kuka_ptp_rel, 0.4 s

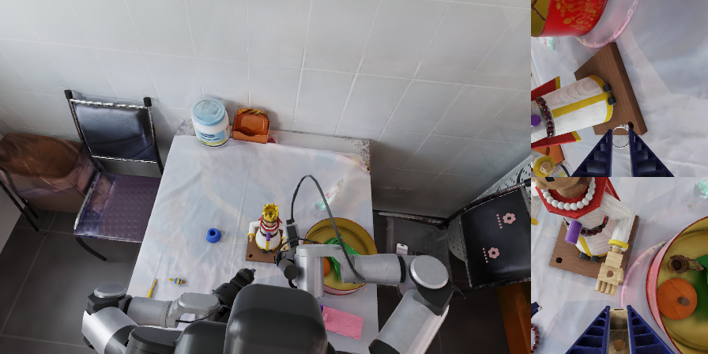R joints -81 -55 72 -132 -56 81 -9, 352 -74 195, 44 14 -88, 31 -95 0, 18. L joints -29 51 -74 -137 -14 67 109, 298 45 100, 62 -41 -68, -61 30 -73, 17. Camera 28 0 1264, 49 3 -87, 11 -99 2

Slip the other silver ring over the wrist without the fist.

R: GRIP(0.0)
L: PTP_REL {A1 1.66, A2 1.41, A3 -2.59, A4 3.59, A5 -17.16, A6 -4.19, A7 1.15}
L: GRIP(14.0)
